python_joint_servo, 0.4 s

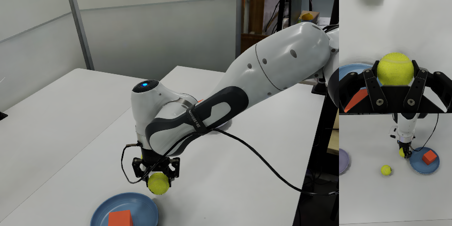R joints 46 19 -23 -109 9 127 73, 562 263 56, 0 1 -100, -81 -58 -1, 67. Camera 46 716 760, 58 -60 -55, -76 -65 -9
arm.servo_j([0.809, 0.331, -0.406, -1.906, 0.160, 2.211, 1.274])
arm.gripper.move(0.067)

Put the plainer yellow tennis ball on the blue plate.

arm.servo_j([0.823, 0.575, -0.352, -1.472, 0.196, 2.004, 1.478])
arm.gripper.move(0.027)
